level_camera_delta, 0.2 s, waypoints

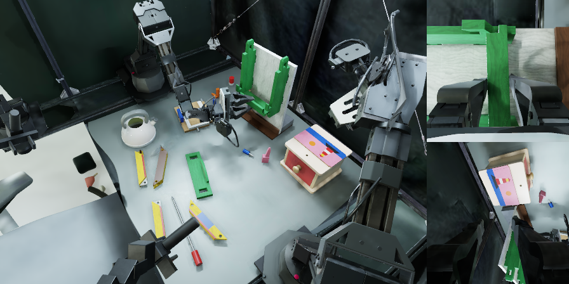R 310 438 434, 16 89 43, -92 29 -25, 31. L 125 656 744, 98 1 22, -1 100 0, 25. Camera 794, -1 76 65, 100 1 0

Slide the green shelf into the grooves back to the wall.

R500500500500500500501 L499509496499503502489
